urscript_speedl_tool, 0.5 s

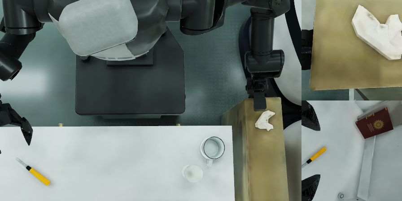R -444 1204 15, 22 60 -77, -96 0 -28, 92. L 461 1583 247, 20 94 -26, -98 21 -1, 3. Camera 1426, 0 99 15, 100 0 0

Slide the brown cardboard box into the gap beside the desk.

speedl(in_tool([0.000, 0.000, 0.000, 0.00, 0.00, 0.00]), a=5) # right
rq_move(0) # right
speedl(in_tool([0.003, 0.003, 0.000, -0.01, 0.00, -0.01]), a=5) # left
rq_move(244) # left
